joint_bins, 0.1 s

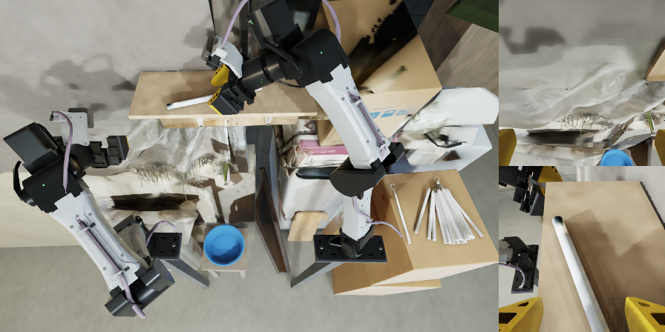R joints 46 112 148 -78 -34 -24, 240 70 994, 3 84 -55, 100 -6 -3, 56. L joints 42 40 65 -67 33 26, 190 361 877, 82 1 -57, 2 -100 1, 94. Camera -179 -14 1461, 46 1 -89, 2 -100 -1

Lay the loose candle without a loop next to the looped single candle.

128 129 129 127 128 128 154 128 128 128 128 128 128 255
